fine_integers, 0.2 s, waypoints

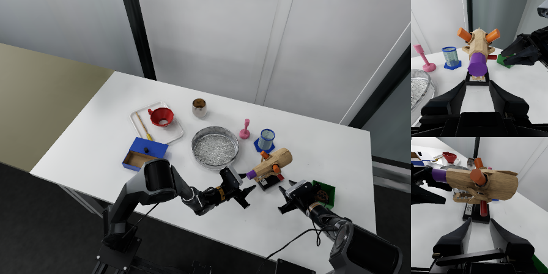R 332 -208 98, 66 58 -48, 72 -66 20, 35. L 314 -71 78, 73 -62 -29, -65 -76 0, 49. Camera -109 -50 928, 55 19 -82, 33 -95 -1
33173,-20817,9817,-22271,-11491,-14464,3479,31395,-7051,7799,20996,-7727,15578,4857

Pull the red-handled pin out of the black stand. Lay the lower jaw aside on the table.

35072,-19741,9829,-22016,-11632,-14631,3354,32741,-8252,7785,20666,-7670,15739,4974
